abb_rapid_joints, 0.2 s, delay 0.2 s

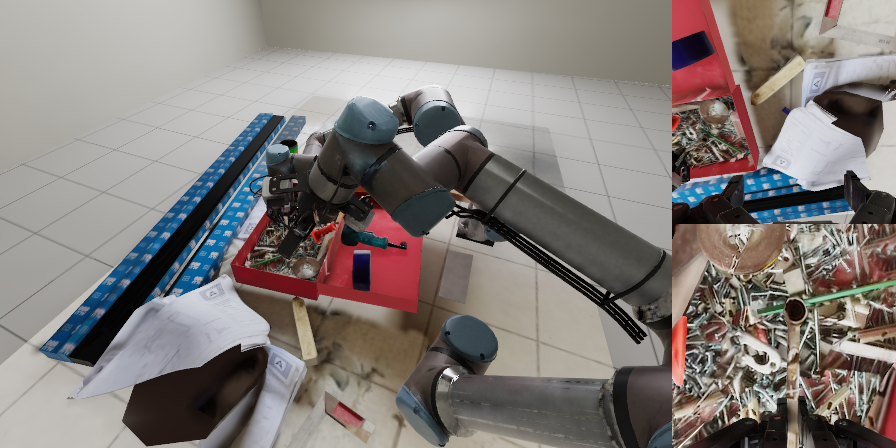R joints 107 -50 76 -117 -89 75, 650 29 64, 0 0 -100, 84 55 0, 11. L joints 73 -125 112 -103 -82 -16, 377 381 419, 46 0 -89, -2 100 0, 88. Camera 110 769 872, 31 -68 -66, -91 -42 0
T_ROB_R: MoveAbsJ [107.5,-49.9,76.4,-116.8,-89.5,75.3], vmax, fine, tool0;
T_ROB_R: g_MoveTo 11.5;
T_ROB_L: MoveAbsJ [72.8,-125.2,112.4,-102.8,-82.0,-15.8], vmax, fine, tool0;
T_ROB_L: g_MoveTo 87.5;

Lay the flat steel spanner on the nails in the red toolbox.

T_ROB_R: MoveAbsJ [107.5,-49.5,76.8,-117.5,-89.5,75.2], vmax, fine, tool0;
T_ROB_R: g_MoveTo 0.0;
T_ROB_L: g_MoveTo 87.6;
